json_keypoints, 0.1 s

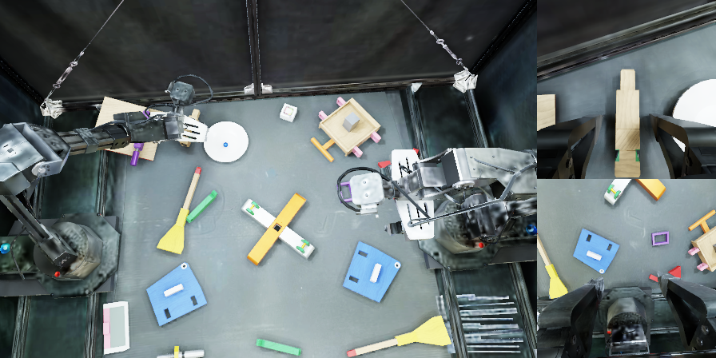R 3 -228 276, 0 21 -98, 100 1 1, 62. L 331 195 12, 47 -17 -86, -33 -94 0, 54. Camera -160 -4 981, 32 -1 -95, -7 -100 -1
{"right": {"points": [2.7, -252.7, 393.3, -37.6, -227.9, 275.7, 44.0, -227.3, 276.2]}, "left": {"points": [274.4, 214.7, 115.6, 318.9, 159.8, 11.9, 343.5, 229.3, 11.8]}}

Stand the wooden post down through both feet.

{"right": {"points": [2.7, -252.7, 393.0, -38.1, -228.0, 275.4, 44.5, -227.3, 275.9]}, "left": {"points": [274.2, 214.9, 112.6, 318.8, 159.9, 8.9, 343.5, 229.8, 8.9]}}
